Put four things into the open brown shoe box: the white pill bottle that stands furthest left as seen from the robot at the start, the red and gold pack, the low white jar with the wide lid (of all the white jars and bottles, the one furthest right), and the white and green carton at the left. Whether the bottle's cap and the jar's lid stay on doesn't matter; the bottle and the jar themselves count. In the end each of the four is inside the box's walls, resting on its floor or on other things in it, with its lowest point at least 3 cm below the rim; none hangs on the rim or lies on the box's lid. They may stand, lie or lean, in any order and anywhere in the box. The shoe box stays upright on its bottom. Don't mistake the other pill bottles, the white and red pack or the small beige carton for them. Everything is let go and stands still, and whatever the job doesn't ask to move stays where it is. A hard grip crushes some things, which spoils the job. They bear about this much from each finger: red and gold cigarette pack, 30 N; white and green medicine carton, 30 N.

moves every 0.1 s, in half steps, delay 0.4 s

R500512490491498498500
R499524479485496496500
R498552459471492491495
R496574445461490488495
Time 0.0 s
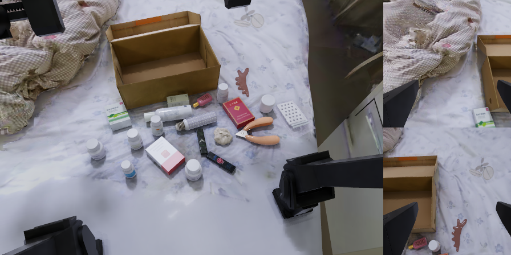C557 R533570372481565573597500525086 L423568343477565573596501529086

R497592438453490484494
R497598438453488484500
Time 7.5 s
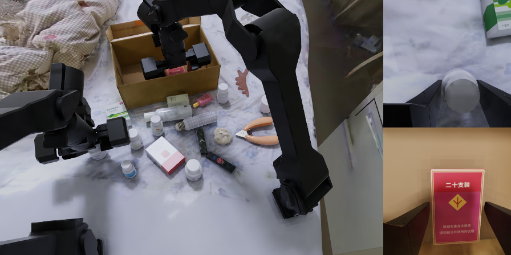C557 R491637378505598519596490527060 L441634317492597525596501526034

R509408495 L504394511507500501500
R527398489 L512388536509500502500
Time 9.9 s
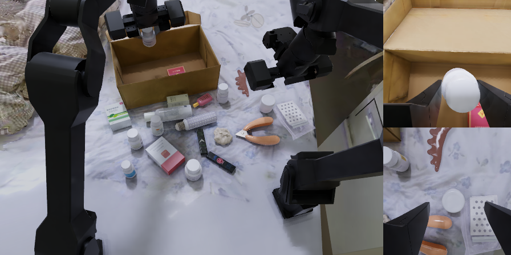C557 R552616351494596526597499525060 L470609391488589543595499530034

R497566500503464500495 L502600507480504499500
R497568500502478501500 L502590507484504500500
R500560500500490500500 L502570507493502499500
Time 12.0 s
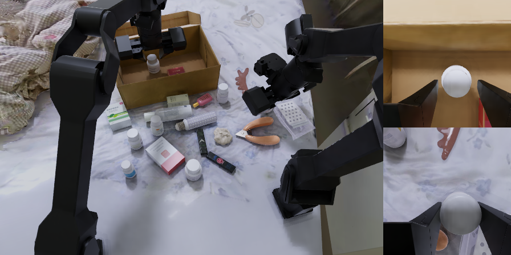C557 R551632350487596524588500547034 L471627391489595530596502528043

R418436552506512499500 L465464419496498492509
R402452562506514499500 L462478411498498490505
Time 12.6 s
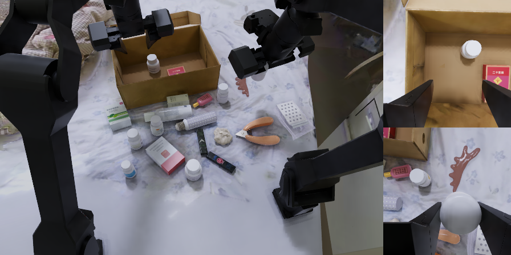C557 R538609359489595530592498540034 L464608374494596528595497530055

R390500570505514497500 L466540425499498492507
R390498570505512497500 L473548439499500492500
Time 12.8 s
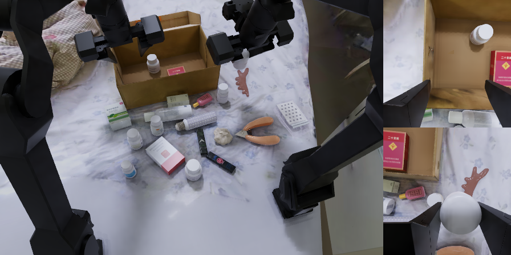C557 R527606366491594532593497535034 L460607365497596528595494531061

R395500567504512498500 L482542462
R400500565503512497500 L489532478
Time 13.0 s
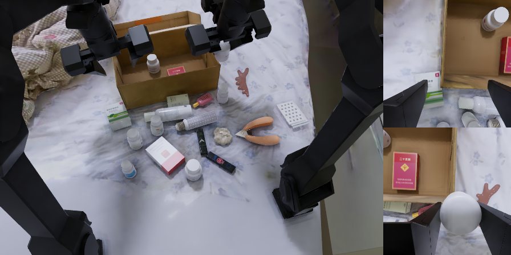C557 R516606373493594533595496531034 L455609355501596526594490532068

R426498548503510497500 L498514493
R450498532503506500500 L500504497
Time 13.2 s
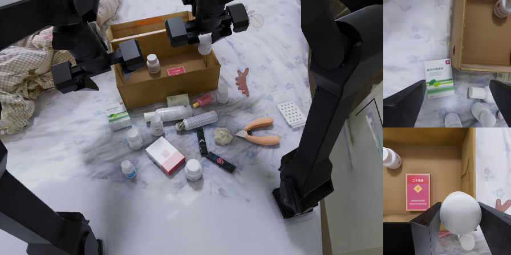C557 R505607380496593535596494527034 L452613348503596526594488533071

R479500513
R493498505
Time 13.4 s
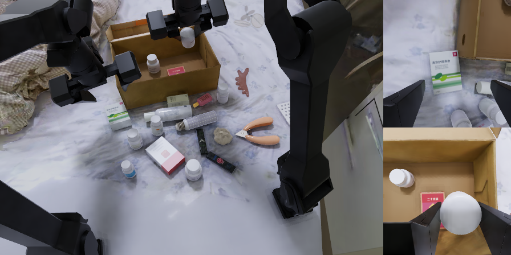C557 R495607387498593537597493523034 L451617344506596526593486533072

hold
hold
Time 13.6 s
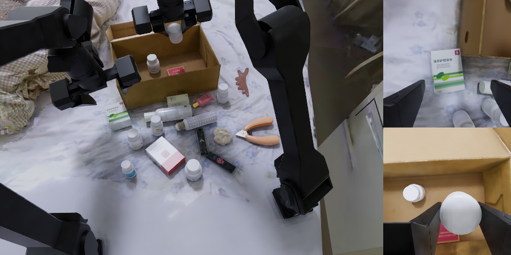C557 R488607391500593537598492520034 L450618344505596526593486533072

hold
hold
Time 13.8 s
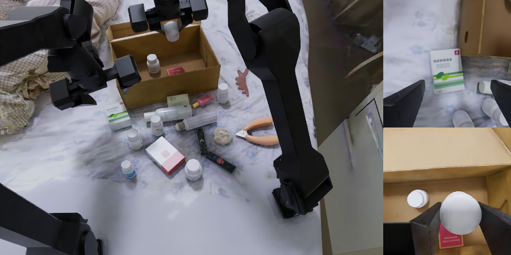C557 R486608393500593538598492519034 L450618344506596526593486533072

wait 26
R500516500500500497500 L500510500500494500500
R499532502498500496500 L498522499498492499500
R500564503497500495500 L500544497498490499500
R502588504495500493500 L500560497497488500500
R502592504498500493500 L498562496499492502500
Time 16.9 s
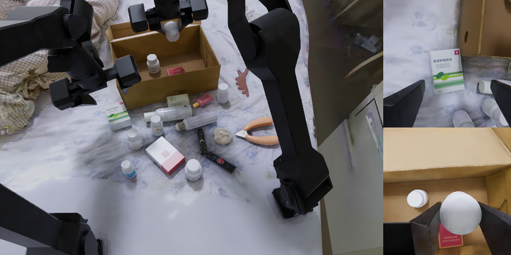C557 R487608393501593538598492519034 L450618344505596526593486533072

R500582503498500496500 L500554497
R497560503 L498542499
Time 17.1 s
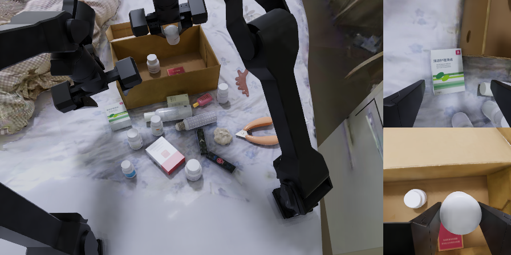C557 R487612393502593537598490519034 L450621344505596526592485535072

R497546503 L500532500
R499530502 L500522500500498500495
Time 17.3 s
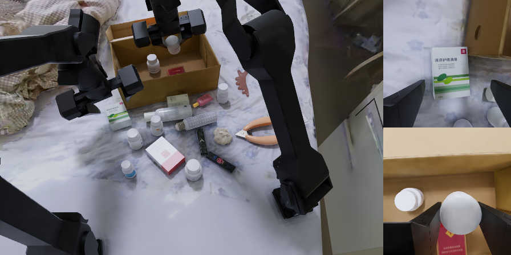C557 R487621393504593535597488519034 L450627343504597526591486539072

R499522502 L500516500500498500495
R500510500500500500514 L501510498498500499492
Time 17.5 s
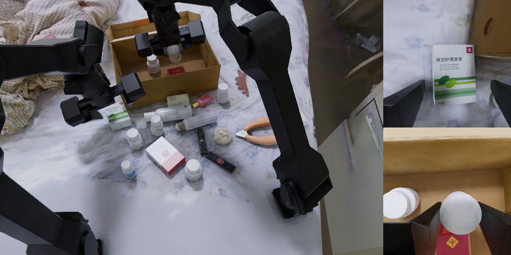C557 R487629393506593535597487519034 L450632343503596526591486540072

R498506499500500500510 L500506497498500499492
R498502499500500500505 L501504498500500500492
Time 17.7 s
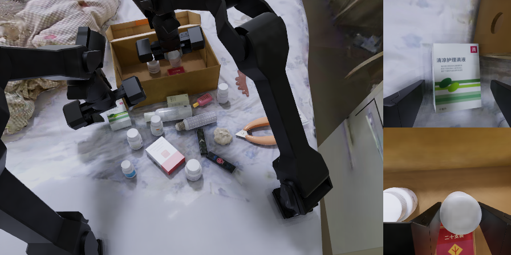C557 R487633393506593535597487519034 L450634343503596526591486540071

L500502500500500500492
L498502499500500500492
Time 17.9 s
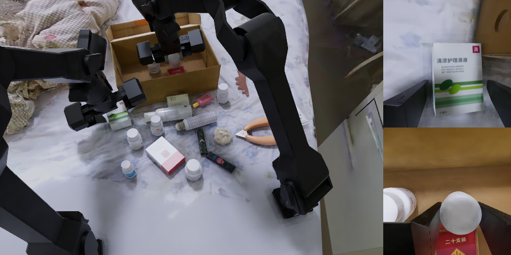C557 R487635393506593535597487519036 L450636343503596526591486540065

L500500500500500500492
L501502498500500500492
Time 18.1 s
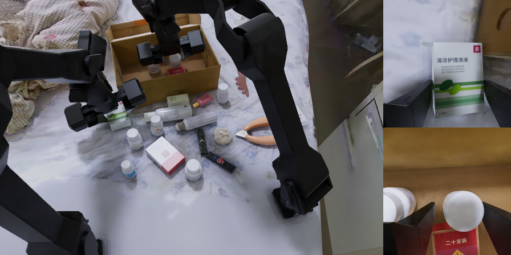C557 R487635393506593535597487519045 L450636343503596526591486540055

L500500500500500500495
L500500500500500500495
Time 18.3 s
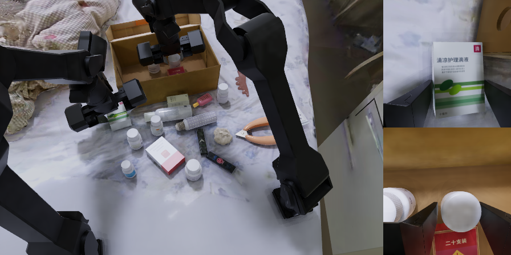C557 R487635393506593535597487519042 L450636343503596526591486540054

L499500502500500500506
hold
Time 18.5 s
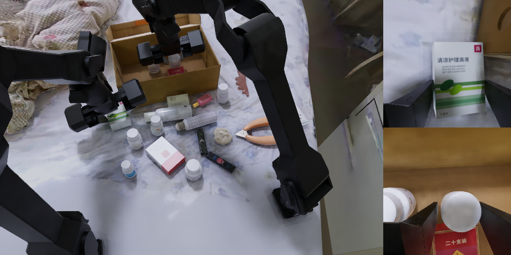C557 R487635393506593535597487519042 L450636343503596526591486540052

hold
hold
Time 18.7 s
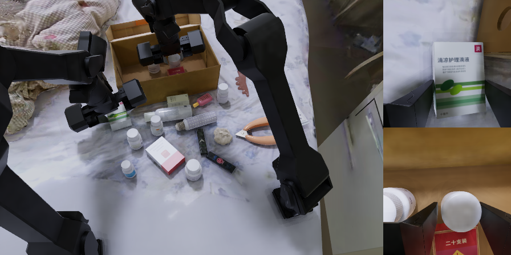C557 R487635393506593535597487519042 L450636343503596526591486540051

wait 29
R502478501 L492480494
R501458498 L485460487
R513422490 L480418483502502501500
R527400483 L480388481
R553400477499498504500 L492378494502504501500
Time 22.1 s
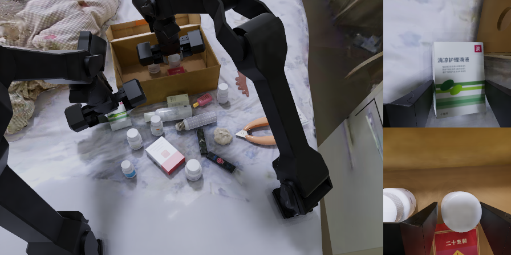C557 R487635394506593535597487519042 L450636343503596526591486540051

R572412469498498506500 L505384507500504503500
R598438460498498506500 L531408538499506507500
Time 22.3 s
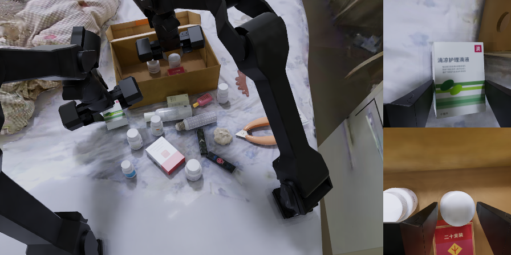C557 R487630393506593535597487519042 L448631341503596526591486540051

R612454455498498506500 L550432559497506510500
R623474452496496507500 L570470584497506513500
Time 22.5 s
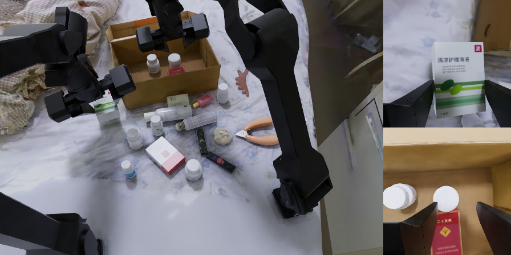C557 R491619391506593535597487519042 L446619340503596526591487539051

R626482451498496509500 L583492597496508515500
R622490453498498509500 L584508599494508516500
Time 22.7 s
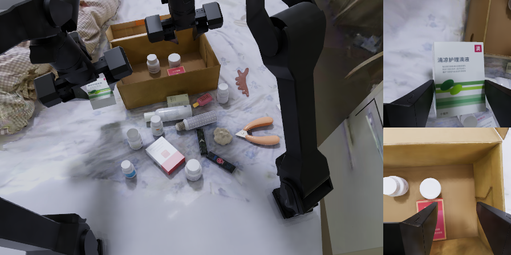C557 R499611388503594535598490520042 L448608342503596526592487537051

R618492455498498506500 L581510596497506516500
R588494466498498506500 L559508573498504512500
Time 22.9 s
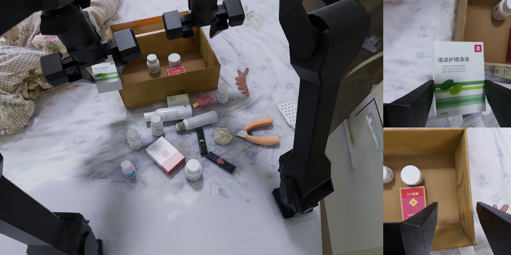C557 R511606384501594534598492520042 L453603349499597525593492535051

R558496478 L540506549498502509500
R525498489 L518502522
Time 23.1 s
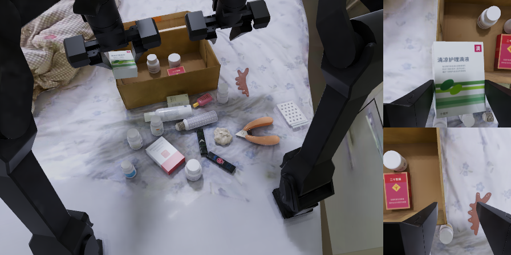C557 R523605379497594533598495521042 L462603359495597523595498532051

R507498495 L506502508
L500500500
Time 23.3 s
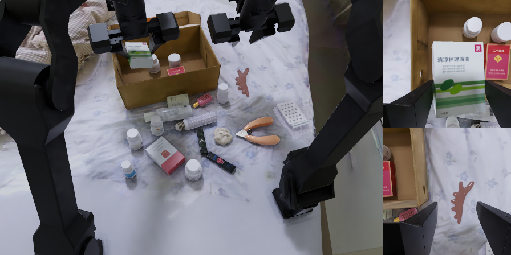C557 R534604375496594533598497522042 L470605368490597522595503530051

hold
hold
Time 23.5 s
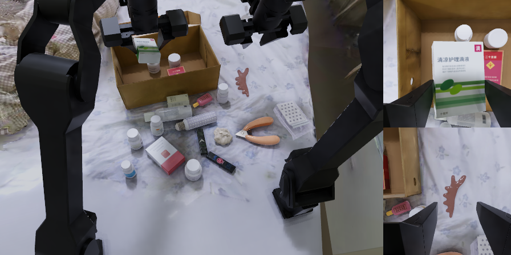C557 R539603373494595532598499522042 L473606372488597521596506529051

hold
hold
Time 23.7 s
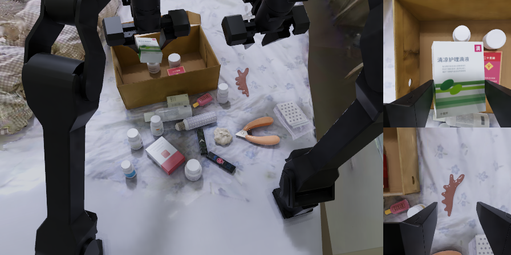C557 R539603372494595532597498523042 L473606373487597521596506529051

L504516501500502497500
L507530504501502493500
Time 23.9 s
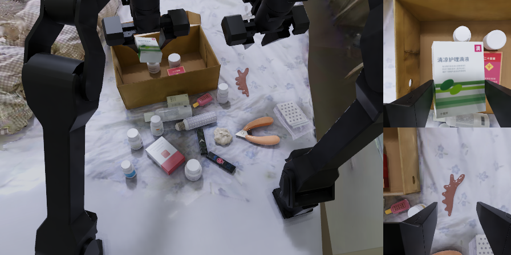C557 R539603372494595532597498523042 L473606373487597521596506529051

L513564503499504489500
L516586506502504486500
L513590506500504487500
L512580505499502492500
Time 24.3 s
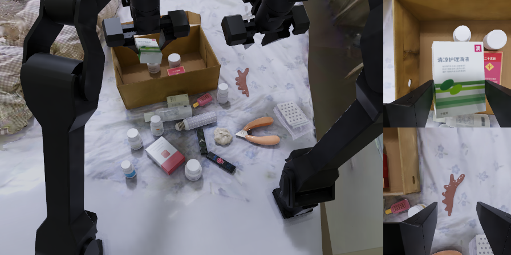C557 R539603372494594532597499523042 L473608373488597521596505529051

L506560505
L503548503
